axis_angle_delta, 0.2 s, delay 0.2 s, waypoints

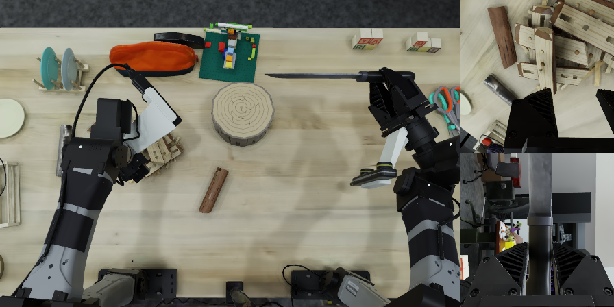R 443 -279 275, 87 50 -1, 2 -1 100, 28. L 320 268 111, 20 21 -96, -71 -64 -29, 60. Camera 177 10 870, 19 0 -98, 1 -100 0

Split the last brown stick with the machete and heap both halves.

right position: 0.1 0.0 0.0; rotation: -0.37 0.29 -0.88 0.7; gripper: 0.0
left position: -2.6 -6.9 1.1; rotation: -0.70 0.00 0.72 13.7; gripper: 6.0
